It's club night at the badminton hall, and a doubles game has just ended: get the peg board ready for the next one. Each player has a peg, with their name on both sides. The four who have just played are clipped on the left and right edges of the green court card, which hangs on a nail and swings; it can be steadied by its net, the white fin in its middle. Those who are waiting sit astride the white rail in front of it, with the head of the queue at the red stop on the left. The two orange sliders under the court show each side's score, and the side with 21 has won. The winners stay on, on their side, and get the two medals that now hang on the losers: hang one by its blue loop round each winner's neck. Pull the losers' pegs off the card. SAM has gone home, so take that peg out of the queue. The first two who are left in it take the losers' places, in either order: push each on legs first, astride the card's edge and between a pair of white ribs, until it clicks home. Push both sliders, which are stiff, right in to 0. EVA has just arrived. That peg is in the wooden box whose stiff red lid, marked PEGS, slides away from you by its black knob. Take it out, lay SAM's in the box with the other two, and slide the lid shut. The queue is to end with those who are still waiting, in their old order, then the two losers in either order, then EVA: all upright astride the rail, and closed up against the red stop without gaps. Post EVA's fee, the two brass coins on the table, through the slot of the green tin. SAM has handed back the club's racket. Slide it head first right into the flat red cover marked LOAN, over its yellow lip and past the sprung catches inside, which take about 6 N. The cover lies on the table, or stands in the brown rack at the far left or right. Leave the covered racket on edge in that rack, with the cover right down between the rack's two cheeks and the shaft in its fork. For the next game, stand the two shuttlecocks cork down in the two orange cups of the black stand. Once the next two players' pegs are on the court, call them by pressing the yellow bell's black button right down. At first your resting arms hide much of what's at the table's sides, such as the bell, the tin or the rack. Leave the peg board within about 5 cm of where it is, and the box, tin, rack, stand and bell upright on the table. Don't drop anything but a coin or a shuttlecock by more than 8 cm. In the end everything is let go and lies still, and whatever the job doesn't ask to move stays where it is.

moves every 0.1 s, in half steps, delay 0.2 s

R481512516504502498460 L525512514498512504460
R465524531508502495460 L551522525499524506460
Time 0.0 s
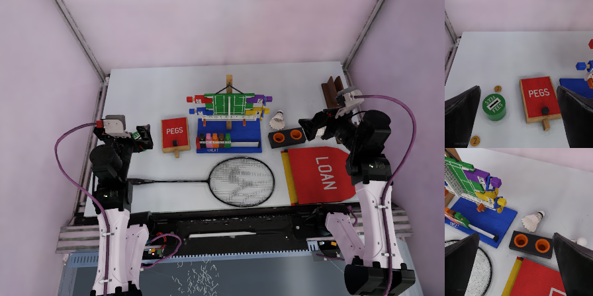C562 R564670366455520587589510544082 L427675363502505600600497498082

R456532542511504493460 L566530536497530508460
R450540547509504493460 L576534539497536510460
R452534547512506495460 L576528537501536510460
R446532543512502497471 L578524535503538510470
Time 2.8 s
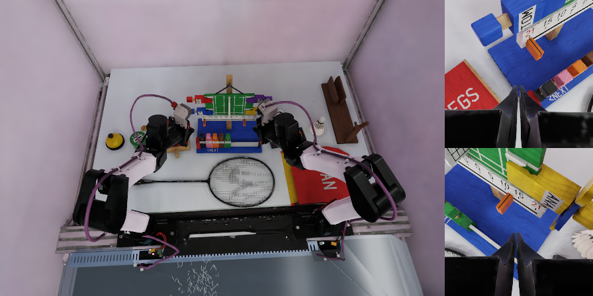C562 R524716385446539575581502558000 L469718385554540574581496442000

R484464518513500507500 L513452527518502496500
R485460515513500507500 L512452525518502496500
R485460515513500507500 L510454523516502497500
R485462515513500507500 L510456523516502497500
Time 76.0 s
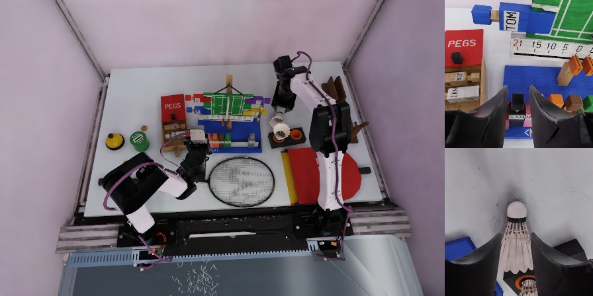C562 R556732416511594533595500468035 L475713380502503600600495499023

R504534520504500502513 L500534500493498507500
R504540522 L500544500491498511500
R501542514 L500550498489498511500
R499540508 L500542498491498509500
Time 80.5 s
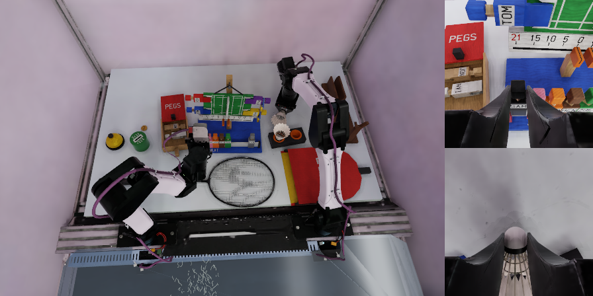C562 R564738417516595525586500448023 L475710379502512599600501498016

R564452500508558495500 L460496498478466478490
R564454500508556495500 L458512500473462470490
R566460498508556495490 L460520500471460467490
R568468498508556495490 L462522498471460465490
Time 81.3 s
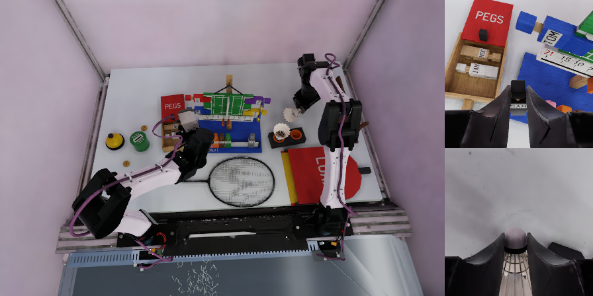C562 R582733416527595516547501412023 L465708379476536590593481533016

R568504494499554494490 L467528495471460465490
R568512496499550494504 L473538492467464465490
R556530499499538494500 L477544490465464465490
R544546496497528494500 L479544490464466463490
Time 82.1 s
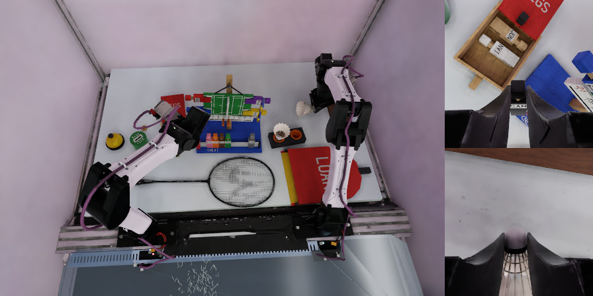C562 R595737417531595508515503401023 L455710380460563567566468568016

R510520497497502494490 L483538490466464461490
R510516499497502494504 L485538489464464461490
R510516495497502492500 L487538489464466461490
R510514495495500492500 L489538489464466461490
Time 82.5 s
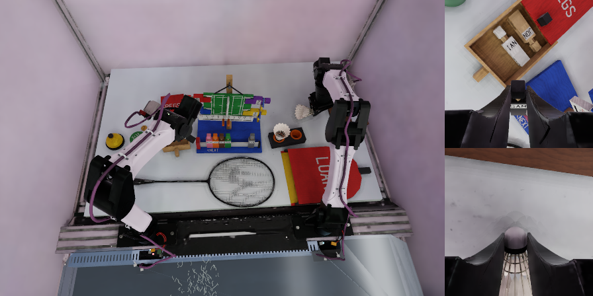C562 R595739416531595507515502401023 L450713380461578549544469584016

R508514495495500494490 L489538487466464461490
R506512495 L489538487466464461490
R502506498498500498504 L491538489466464461490
R502500498 L491536489466464461490
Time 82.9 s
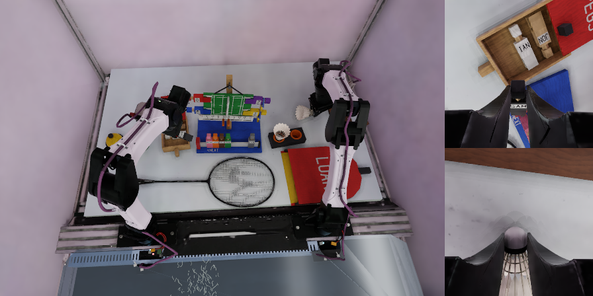C562 R596741416533594505514501401023 L446715380465588534526474593016

L491536489466464459490
R498498500500500500490 L491534489466464459490
R498496500500500500504 L487534495468464461490
R498496500 L486534499471466465490
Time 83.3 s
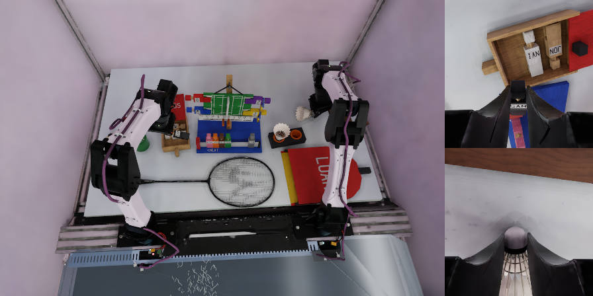C562 R596742416534594505514500401023 L441719380476596515502486599016

R498496500 L496530498477476472490
R498496500500500500490 L505532493482484480490
L513534491488492483490
R500496500500500500504 L515534493491494487490
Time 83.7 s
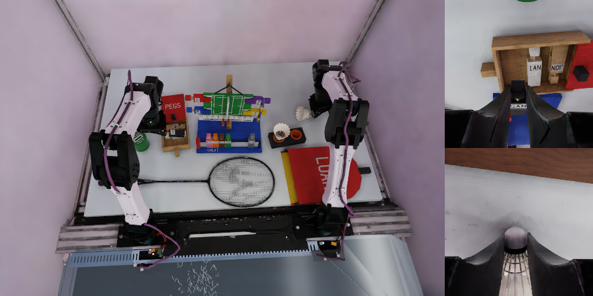C562 R596742416534594505514500401023 L437722381484599505488493599016

L513540493489494487490
L511544491489494489490
L509550491489494489490
L507552491489494489490
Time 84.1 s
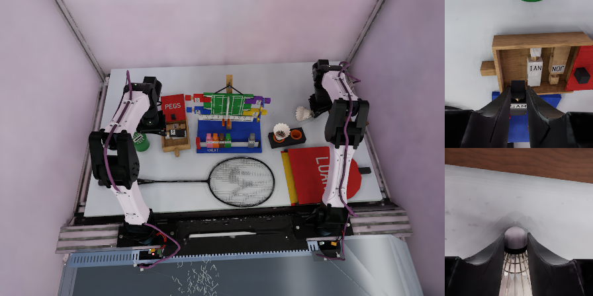C562 R596742416534594505514500401023 L437723381486599504487494599016

L507548491489496491490
R500496502 L509542493491496491490
R500496504 L509536491491496491490
R500496504 L511532489491496491490
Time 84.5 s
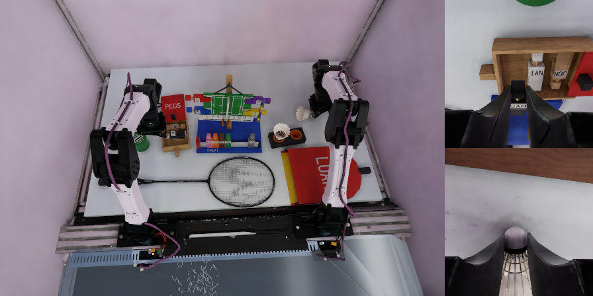C562 R596742415534594505514500401023 L437726381486599503487495599016

L511530489491496491490
R500502500500500500490 L509530489491496491490
L509528489491498493490
R500502498500500500504 L505518493493498495490
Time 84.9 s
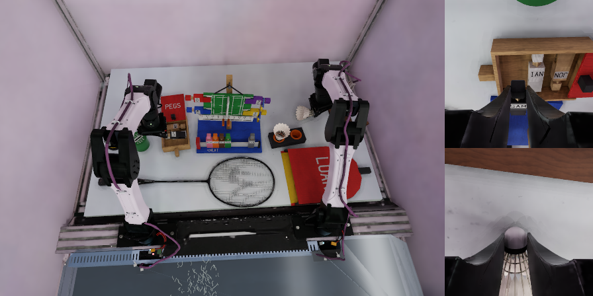C562 R596741416534594505514500401023 L438728380488599501486498599016

L504506498
hold
hold
R500502498500500500490
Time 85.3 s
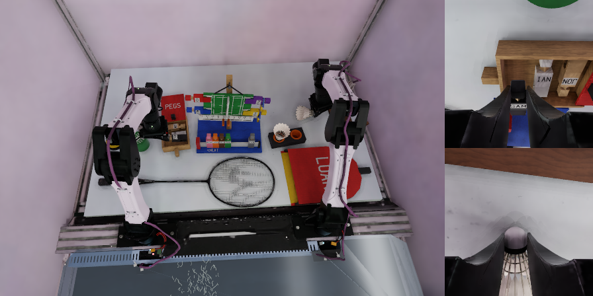C562 R596741416534594505514500401023 L439730380490600498485500599016

hold
R500502498500500500504
hold
hold
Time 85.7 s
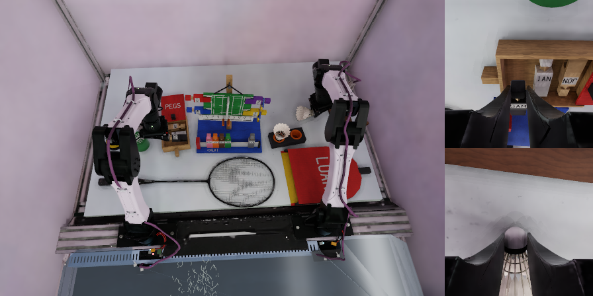C562 R596741416534594505514500401023 L439730380490600498485500599016

hold
R500496504
R500496504
R500496502
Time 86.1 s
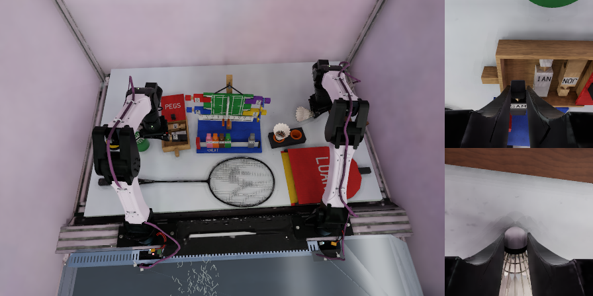C562 R596742415534594504514500401023 L439730380490600498485500599016

hold
hold
R500496502
R500494502
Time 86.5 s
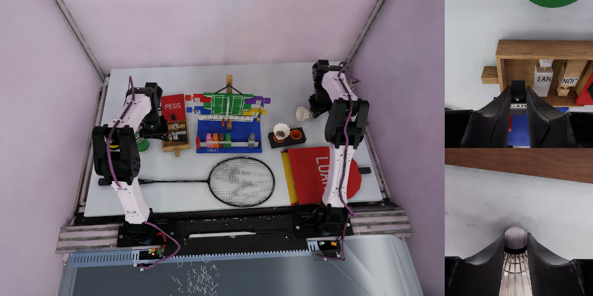C562 R596742415534594505514500401023 L439730380490600498485500599016

R500494502
R500494502502500500540 L495502509505502493490
R500496502502500500539 L492506517511502487490
R500496502500500500532 L493518515509502487490
R500496500 L501530510507504489490
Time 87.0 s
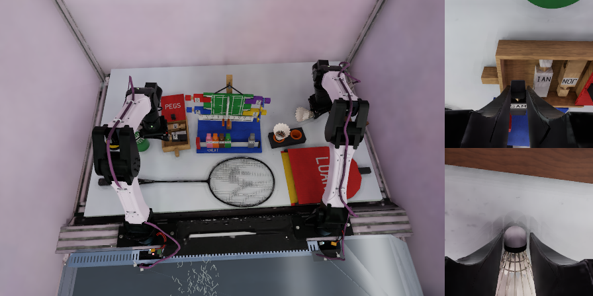C562 R596742415534594505514500401061 L437730381492600500483499599016

R499470494498500500500 L510536501503506492490
R499444486494500501500 L514540499501506494490
R499428492492482499500 L514544497499506494490
R502420500494466499500 L513548493498506496490
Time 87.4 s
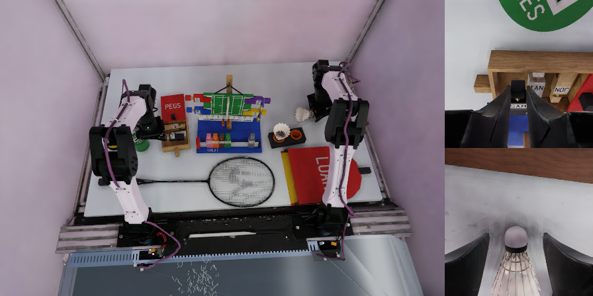C562 R596739415534594504514499401062 L435734381494600502482497598016

R502440498488450499500 L511540493498506496490
R501460492484442497500 L511532493498506496490
R499472494482436498500 L510524495498506496490
R500482496482434500500 L512520495498506496490
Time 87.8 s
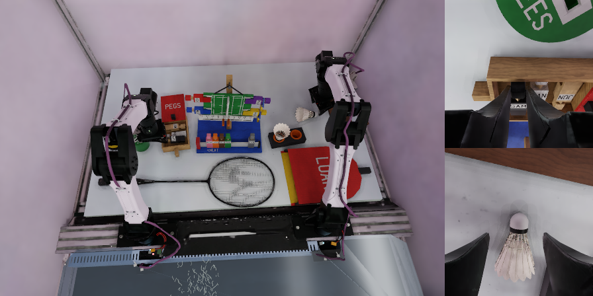C562 R596730417534594509529499404062 L436737381494600502482497598016

R498484498482434500500 L512518495496506496490
R496486500482434502500 L511520493496506496490
R494492503480434502500 L509518493496506496490
R492498503480434504500 L507512493
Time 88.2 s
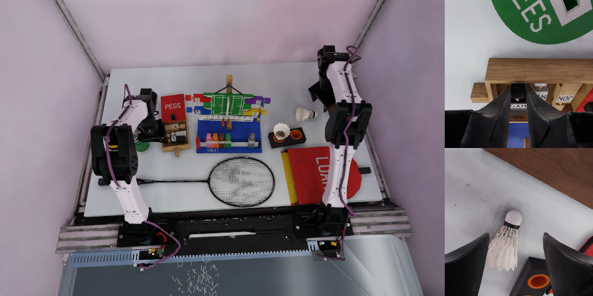C562 R598725417534593514556492418062 L436738381495600501483498599016

R488508501478432504500 L506504497
R482522500476432504500 L504502498
R480528500474432504500
R482528502476432504500
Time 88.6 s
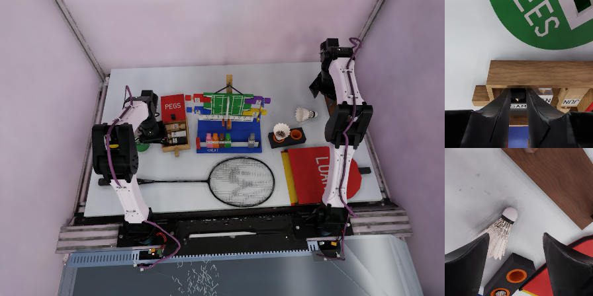C562 R598720418531593519576487436062 L437739381496600501485499599016

R484526503478432504500
R482524502478432504500
R478524504480432504500
R476524504480432504500
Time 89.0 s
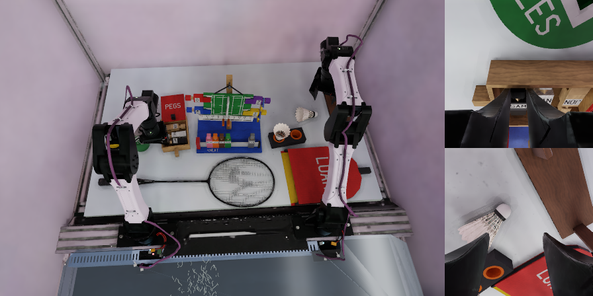C562 R598719418527594520590482460062 L437739381496600501485499599016

R472528503480432504500
R468528503480432504500
R464528503480432504500
R464528503482430504500
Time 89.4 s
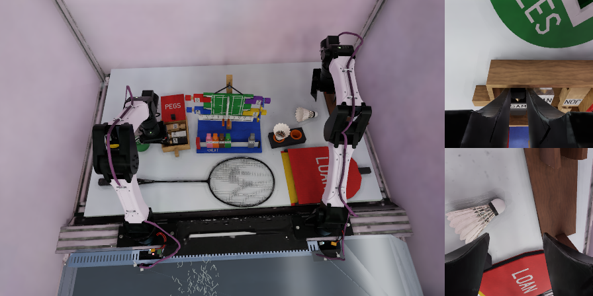C562 R598718418524595521596479483062 L437739381496600501485499599016

R464528501482430504500
R464528499482430506500
R464524501482432506500
R464516503486432505500
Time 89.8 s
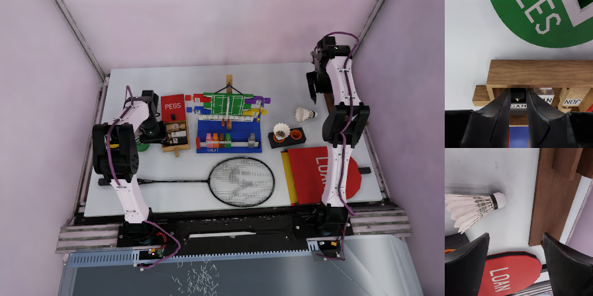C562 R596720417520596519597478512062 L437739381496600501485499599016

R464512503486432505500
R464512499486430505500
R464512497484430505500
R463510493484430505500
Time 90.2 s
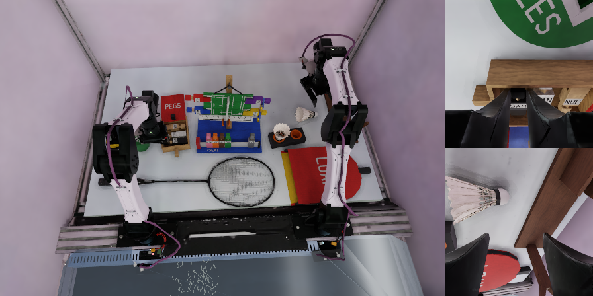C562 R595721417516597518589478539062 L437739381496600501485499599016

R461504496487432507500
R461504492485432507500
R461502492485432507500
R463500489485432507500
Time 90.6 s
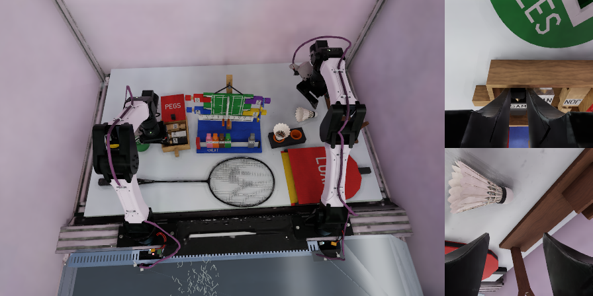C562 R593722416512598515573481566062 L437739381496600501485499599016

R463500489485430507500
R463500487485430507500
R463500489485430507500
R463502489485432507500
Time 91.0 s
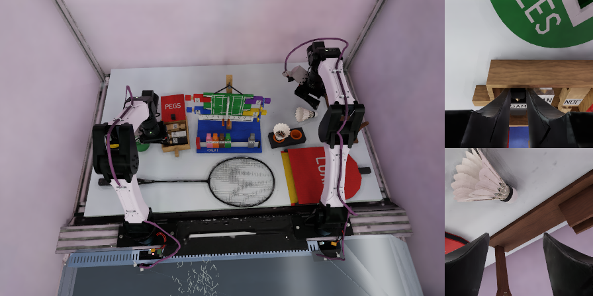C562 R591722416510599513554484582062 L437739381496600501485499599016

R461502492485432507500
R461502492485432507500
R461502492485432507500
R461502490485430507500
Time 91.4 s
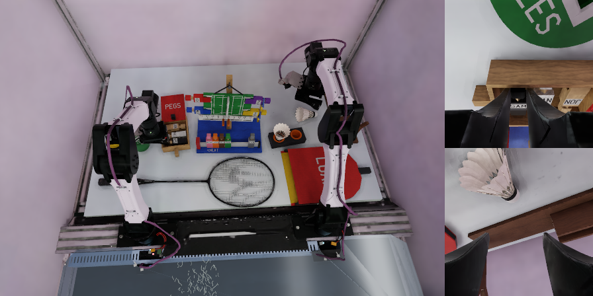C562 R590721416509599509530488595062 L437739381496600501485499599016

R463502487487436509500
R462502483487440509500
R464514485489454511500
R467524491489466511500
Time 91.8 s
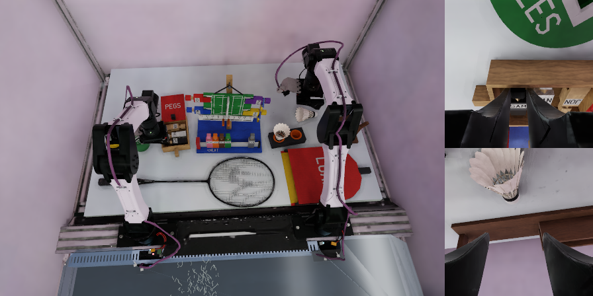C562 R588721415508600506501494600062 L437739381496600501485499599016

R467532493491476511500
R470534501493482511500
R470538499493486513500
R470534501495488513500
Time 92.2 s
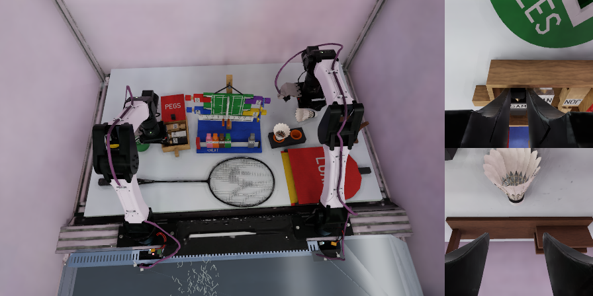C562 R588723413508600503493498600062 L437739381496600501485499599016

R470536501495488513500
R470536501495488513500
R470528503495490513500
R470522503497490512500
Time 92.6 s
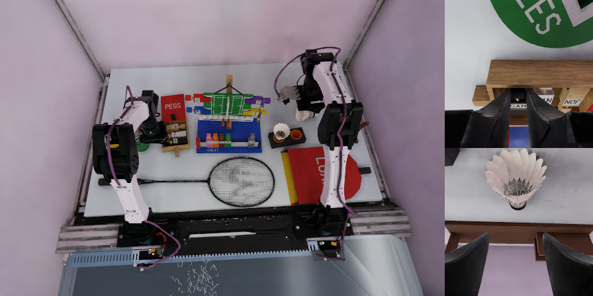C562 R588726413508600502491499600062 L437739381496600501485499599016

R470518501497492512500
R470518501495492513500
R470518499495492513500
R472516499495492513500
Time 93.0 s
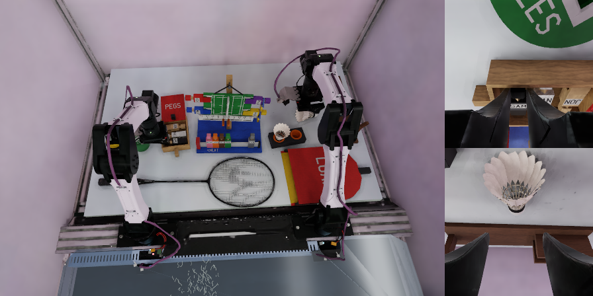C562 R588727414508600503490498600062 L437739381496600501485499599016

R474516498495492511500
R480514498495494509500
R488514497496498504500
R496512498
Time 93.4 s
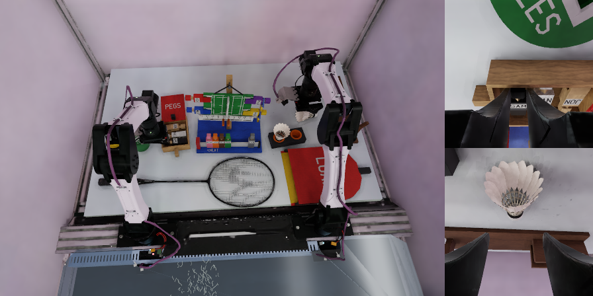C562 R585727414503600502487498599062 L437739381496600501485499599016

R502510500
R504510498
R504510498
R504506500
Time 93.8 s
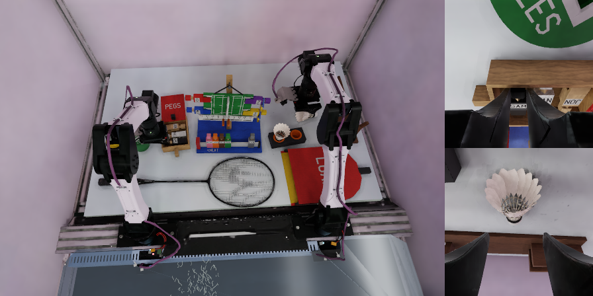C562 R584728414502600502487499599062 L437739381496600501485499599016

hold
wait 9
R507518505502500500500 L500500500500500500520
R509536513506500499500 L500500500500500500520
R511554509 L500500500500500500519
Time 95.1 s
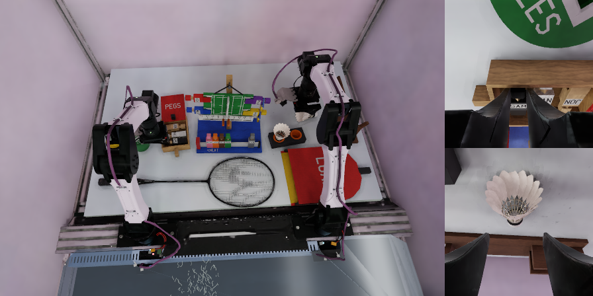C562 R584729414502600501487499599062 L437739381496600501485499599016

R509558509504500500500
R507552507504498500500 L499480492496500500500
R507544509504498500500 L499460484492500501500
R507534505 L499440484494500501500
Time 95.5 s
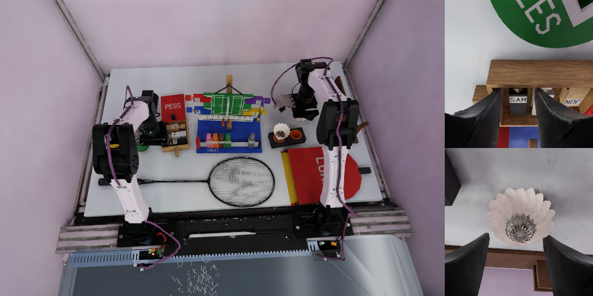C562 R584738412502600499487501599062 L437739380496600501485499599034

R507520505 L499424490
R507508507 L507422513498500498500
R505500508 L514420539
R507500505 L520434568502502496500
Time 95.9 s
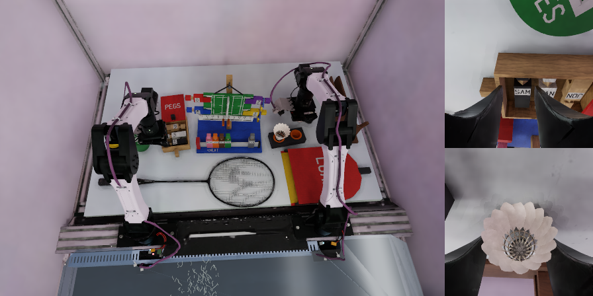C562 R584743412503600499487501599062 L437731380496600497485502599034

R506500503 L523466576495502494500
R506498501 L521496556487500495500
R506498501 L519502552489500495500
R504498500 L519492550497498494500
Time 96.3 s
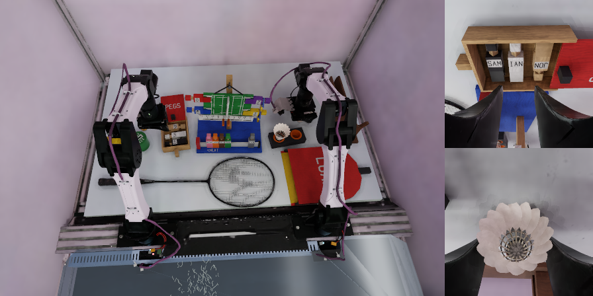C562 R584743413502600500486500599062 L439725393496600500486500599034

L519482556503498494500
L519484552505498493500
L518490543503498494500
L514494525499498494500
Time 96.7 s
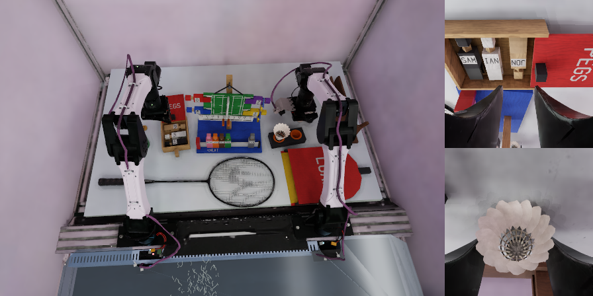C562 R585743413503600500486500599062 L440725403496600501487498599034

L514502517497498494500
L513506513497498494500
L513510513499500494500
L513512513499500494500
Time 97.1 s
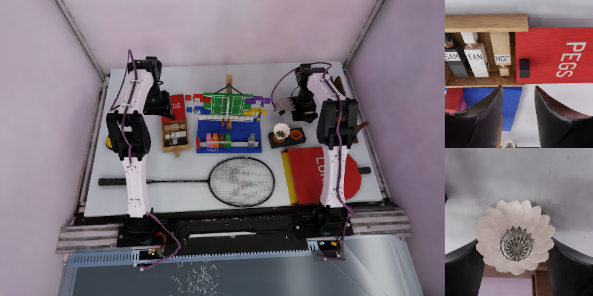C562 R585743413503600500486500599062 L440725406497600501487498599034

L513510515501500494500
L514510519501500494500
L514508519503500494500
L513504515503500494500
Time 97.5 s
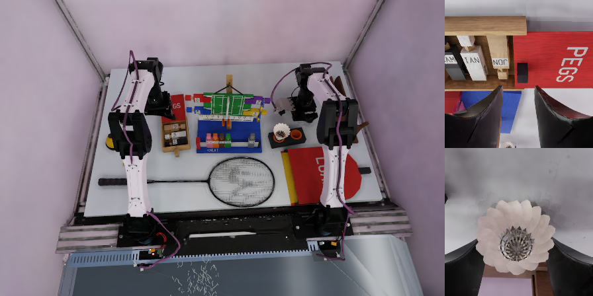C562 R585743413503600500486500599062 L441728407497600499487500599034

L513498511503500494500
L513496509
L513496509
L511496509
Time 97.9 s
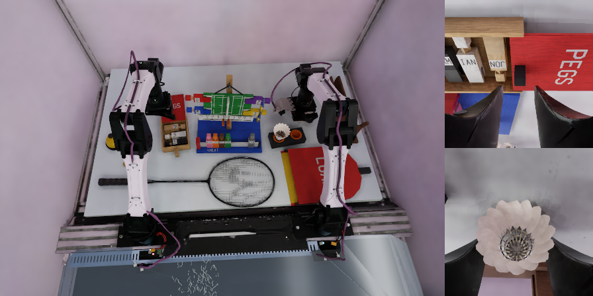C562 R585743413503600500486500599062 L441729407498600499487501599034

L509496509
L507496507
L505498506
L502500504
L500500504
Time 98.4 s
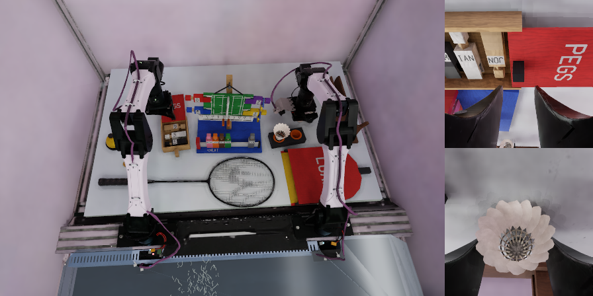C562 R585743413503600500486500599062 L442728408499600500487500599034

hold
hold
hold
hold
